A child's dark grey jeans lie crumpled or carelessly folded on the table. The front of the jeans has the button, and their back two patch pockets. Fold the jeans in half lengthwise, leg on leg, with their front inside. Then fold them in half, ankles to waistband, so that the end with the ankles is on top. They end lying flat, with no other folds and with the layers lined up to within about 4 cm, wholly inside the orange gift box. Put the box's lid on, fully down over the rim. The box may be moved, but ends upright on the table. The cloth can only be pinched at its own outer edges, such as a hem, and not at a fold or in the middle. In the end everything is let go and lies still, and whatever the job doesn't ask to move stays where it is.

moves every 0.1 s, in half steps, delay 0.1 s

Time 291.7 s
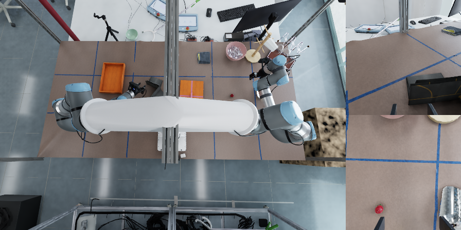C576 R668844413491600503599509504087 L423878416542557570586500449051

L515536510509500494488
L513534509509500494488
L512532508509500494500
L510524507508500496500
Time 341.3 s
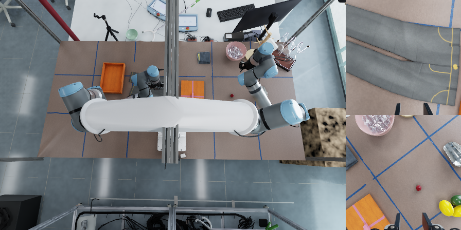C576 R624800406496600502576504435039 L456847395500600500599500515040

R404420481497546498500 L382420525499476502500
R400418481497548498500 L378418524500476500500
R388410480497552498500 L366410528500472500500
R379402479498558496500 L355402530500470500500
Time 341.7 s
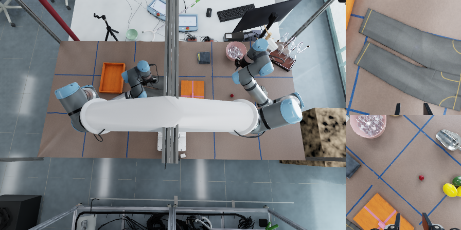C576 R613791404498600502563503423039 L443838398500600500597500524040

R404422481498544496500 L386422522500476500500
R402420480498546496500 L383420523500476500500
R400418481497548498500 L378418524500476500500
R419434484498538499500 L403434519500482500500
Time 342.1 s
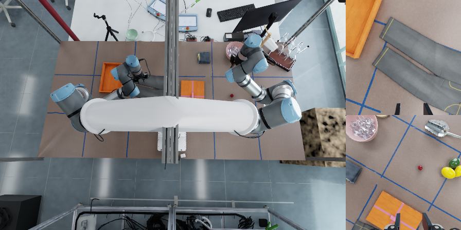C576 R599779402500600501543501410039 L426827402500600500594500535040

R442452490498528499500 L431452514500486500500
R466472494498516499500 L459472507500492500500
R483486496500508500500 L479486503
R491494499 L490494501
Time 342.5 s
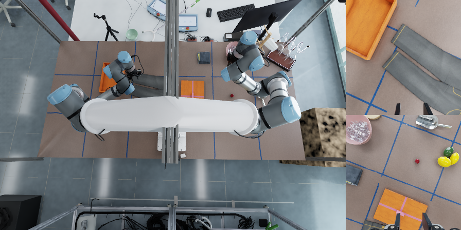C576 R593774401500600500533500406039 L418821404500600500592500540040

R496498499 L494498501
hold
hold
hold
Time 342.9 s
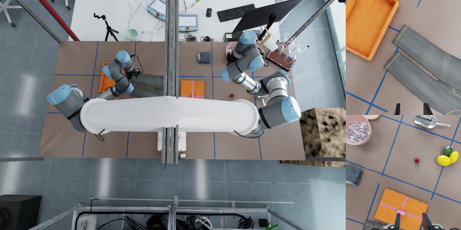C576 R592773401500600500532500405039 L417821404500600500591500541040

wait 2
L502508501500498500500
L501526506500492500500
L501554510500482500500
L496588514499470502500
L492622516499460502500
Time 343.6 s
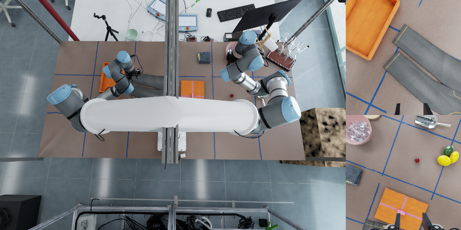C576 R592774401500600501533501405039 L417824405500600500589500545040

L483654515499450502500
L474684509500440500500
L461704500500434500500
L447718489500430500500
